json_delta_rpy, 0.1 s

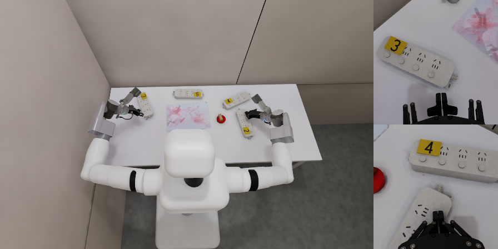R 528 -385 51, 54 45 -71, 64 -77 0, 0. L 510 322 109, 44 -37 -82, -66 -76 0, 0. Camera -179 31 1250, 46 -1 -89, -1 -100 1

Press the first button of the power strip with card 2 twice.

{"right": {"position": {"x": 0.0, "y": -0.2, "z": -3.0}}, "left": {"position": {"x": 0.3, "y": 0.9, "z": 0.1}, "rotation": {"roll": 0.0, "pitch": -0.1, "yaw": 0.2}}}
